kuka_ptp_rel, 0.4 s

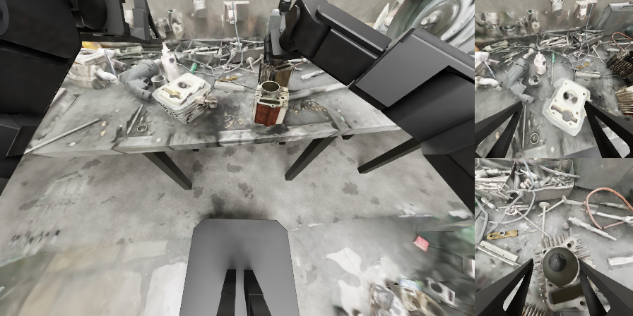R joints -74 22 68 -75 -64 -33 63, 763 -98 99, 62 17 -76, 26 -97 -1, 70. L joints 61 -48 -41 120 47 46 -89, 592 260 209, 76 -7 -65, -9 -100 1, 99. Torso joints 100. Base. Camera 215 24 333, 50 1 -87, 2 -100 1

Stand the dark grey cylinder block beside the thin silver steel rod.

R: PTP_REL {A1 -0.91, A2 -0.17, A3 0.19, A4 -1.73, A5 0.10, A6 -1.31, A7 3.18}
R: GRIP(93.8)
